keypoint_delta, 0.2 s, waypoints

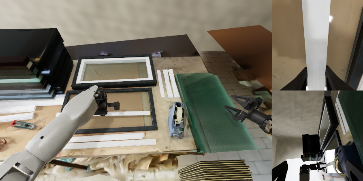R 482 587 354, -65 15 74, 10 99 -11, 86. L -196 741 368, -4 100 0, 4 0 -100, 26. Base. Head 0 54. Camera 807, 0 81 59, 100 -1 0

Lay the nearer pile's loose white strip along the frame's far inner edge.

R501502500500502498499493501 L505511517505501504503501495 B500500500
